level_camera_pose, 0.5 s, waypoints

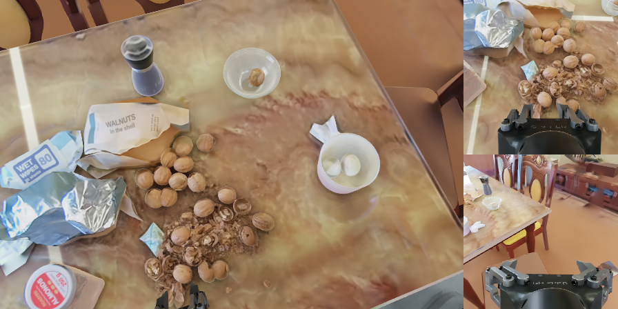R 768 463 502, -71 60 36, 44 -1 90, 102. L -77 667 30, -10 86 50, 95 -8 31, 43. Camera 757, 1 93 37, 100 -1 0
R692616376429560536544499590102 L481667258490586550595492531043

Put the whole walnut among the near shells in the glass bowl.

L480672257491586549595492531042
